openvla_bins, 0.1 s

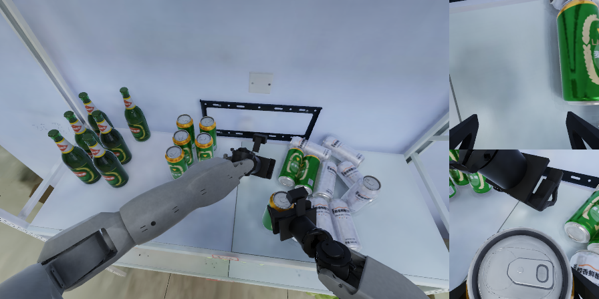R 161 160 636, -28 -33 90, 95 -24 20, 66. L 127 60 807, 39 12 91, 88 23 -41, 80. Base. Head 8 52. Camera 767, 0 -62 -79

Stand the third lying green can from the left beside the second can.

128 128 128 128 128 128 72 140 125 131 120 128 128 230 128 128 128 128 128
